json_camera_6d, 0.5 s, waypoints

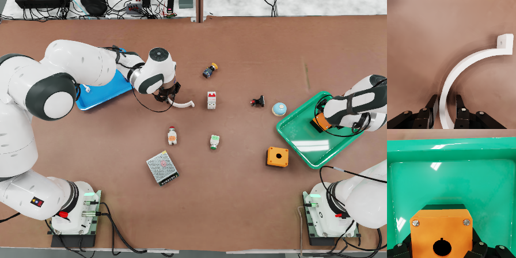R 599 -39 1086, 3 35 94, 58 76 -30, 72. L -118 -148 1178, 3 35 94, 82 -54 18, 30. Camera 1064, -3 -35 -94
{"right": {"position": [0.599, -0.039, 1.086], "rotation": [0.812, -0.555, 0.178, 0.582, 0.756, -0.299], "gripper": 0.072}, "left": {"position": [-0.118, -0.148, 1.178], "rotation": [-0.566, -0.768, 0.300, 0.824, -0.539, 0.176], "gripper": 0.030}}

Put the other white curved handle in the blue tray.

{"right": {"position": [0.599, -0.039, 1.086], "rotation": [0.808, -0.561, 0.179, 0.588, 0.751, -0.299], "gripper": 0.032}, "left": {"position": [-0.123, -0.147, 1.172], "rotation": [-0.567, -0.768, 0.297, 0.823, -0.537, 0.183], "gripper": 0.030}}
